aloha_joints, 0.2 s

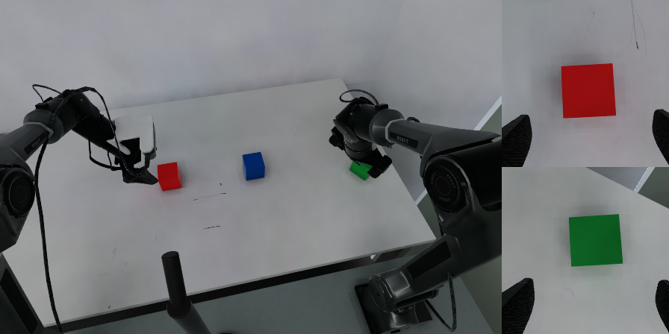R joints 5 91 -50 -33 49 86, 304 -355 94, 24 -38 -90, -88 -48 -3, 93. L joints -10 114 -84 -32 65 96, 386 135 93, 2 -43 -90, -100 0 -3, 93. Camera -107 -14 700, 58 -11 -81, -19 -98 -1
[-0.166, 1.982, -1.473, -0.562, 1.126, 1.683, 1.00, 0.090, 1.590, -0.873, -0.569, 0.851, 1.508, 0.99]

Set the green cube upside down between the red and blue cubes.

[-0.160, 1.951, -1.463, -0.529, 1.148, 1.673, 1.00, 0.091, 1.597, -0.848, -0.666, 0.827, 1.536, 1.00]
